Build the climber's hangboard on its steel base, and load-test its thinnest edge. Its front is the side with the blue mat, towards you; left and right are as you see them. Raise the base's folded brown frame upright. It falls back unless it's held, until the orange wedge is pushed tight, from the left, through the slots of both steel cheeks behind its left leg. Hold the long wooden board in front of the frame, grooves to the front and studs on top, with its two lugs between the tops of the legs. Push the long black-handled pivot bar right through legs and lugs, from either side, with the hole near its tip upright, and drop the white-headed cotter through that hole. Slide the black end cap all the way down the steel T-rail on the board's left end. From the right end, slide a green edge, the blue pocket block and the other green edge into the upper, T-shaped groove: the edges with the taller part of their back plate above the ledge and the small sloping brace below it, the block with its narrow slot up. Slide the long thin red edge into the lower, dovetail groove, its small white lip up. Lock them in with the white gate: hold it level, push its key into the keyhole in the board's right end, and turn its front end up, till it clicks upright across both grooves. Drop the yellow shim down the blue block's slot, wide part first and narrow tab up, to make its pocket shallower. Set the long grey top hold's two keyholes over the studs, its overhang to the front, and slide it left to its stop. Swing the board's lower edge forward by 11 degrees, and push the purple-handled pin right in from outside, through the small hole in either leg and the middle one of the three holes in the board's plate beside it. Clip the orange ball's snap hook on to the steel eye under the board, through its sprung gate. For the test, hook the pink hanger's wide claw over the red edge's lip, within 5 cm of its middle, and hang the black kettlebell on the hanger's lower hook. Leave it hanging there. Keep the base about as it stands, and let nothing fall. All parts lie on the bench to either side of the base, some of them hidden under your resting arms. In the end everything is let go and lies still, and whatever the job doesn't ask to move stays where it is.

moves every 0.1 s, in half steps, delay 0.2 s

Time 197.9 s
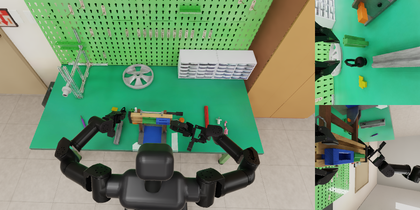C558 R515793398405500531500400500053e613761319 L427827436519572567404501526040e377762328

L527508498
L522506498
L518506498
L516506499501500502500
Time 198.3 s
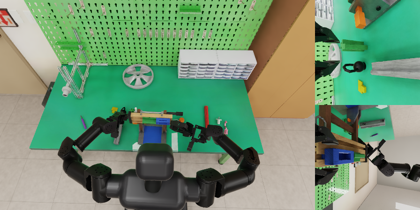C558 R515793398405500531500400500053e613761319 L432829436518571568403500526040e379765330

L516506499
L518506498
L515506498
L508504498
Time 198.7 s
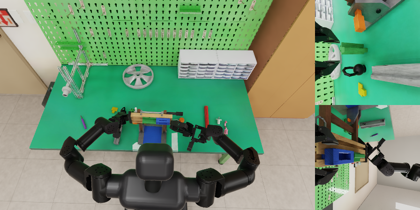C558 R515793398405500531500400500053e613761319 L435830436518571568403499526040e380766331

hold
hold
hold
L505520520
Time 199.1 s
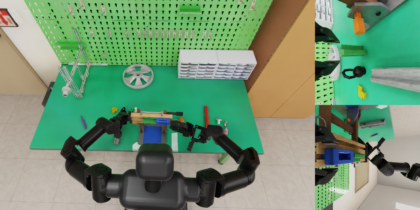C558 R515793398405500531500400500053e613761319 L437830436518571568403499526040e382767332

L509540541498500501500
L511542540
L508532535
L506528529
L507526526
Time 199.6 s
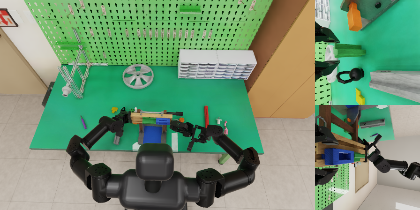C558 R515793398405500531500400500053e613761319 L438837442517572567404499526040e387770336

L504514514499500498467
L500504504499500498467
L498498501500500500477
L498498501500500500491
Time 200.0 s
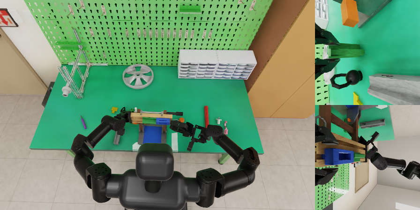C558 R515793398405500531500400500053e613761319 L439841446518572567404499526024e391771339

L499498503500500500491
L498498501500500500491
L494480501
L488462500
